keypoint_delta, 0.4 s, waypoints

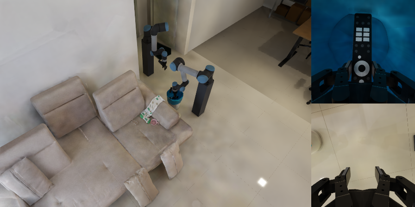R 143 2191 2424, 0 100 0, -51 0 86, 48. L 321 2455 2062, 11 99 -3, 29 0 96, 37. Camera 2677, 0 79 62, 100 -1 0

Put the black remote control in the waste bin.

R500500500502500496498500504 L515620485489499465510499536
